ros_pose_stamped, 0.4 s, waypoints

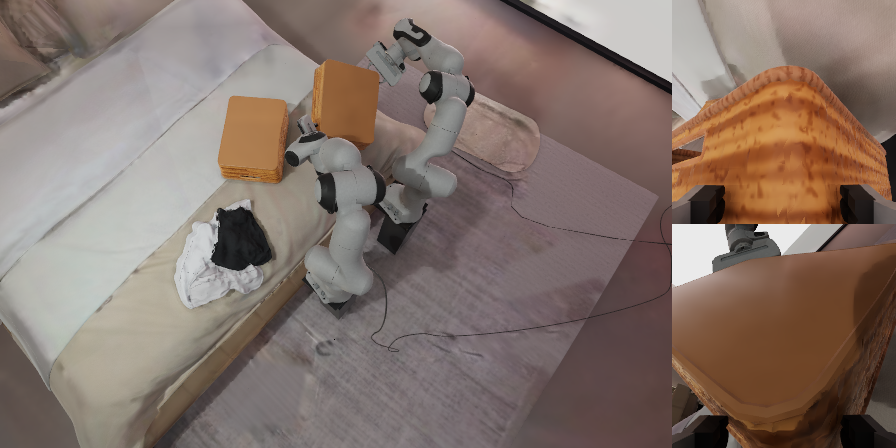R -499 178 680, -27 81 -52, 74 -17 -65, 63. L -523 583 686, -20 -88 -44, 88 4 -48, 65. Camera 184 -469 2010, -24 26 -94, 74 67 0
right_pose: {position: {x: -0.4992, y: 0.1779, z: 0.6805}, orientation: {x: -0.759, y: -0.427, z: -0.093, w: 0.483}}
right_gripper: {position: 0.0626}
left_pose: {position: {x: -0.5227, y: 0.5832, z: 0.6857}, orientation: {x: 0.490, y: 0.693, z: -0.489, w: 0.202}}
left_gripper: {position: 0.0647}

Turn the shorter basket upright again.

right_pose: {position: {x: -0.4802, y: 0.2005, z: 0.7363}, orientation: {x: -0.765, y: -0.297, z: -0.014, w: 0.571}}
right_gripper: {position: 0.0613}
left_pose: {position: {x: -0.5139, y: 0.5404, z: 0.7265}, orientation: {x: 0.355, y: 0.707, z: -0.589, w: 0.164}}
left_gripper: {position: 0.0617}
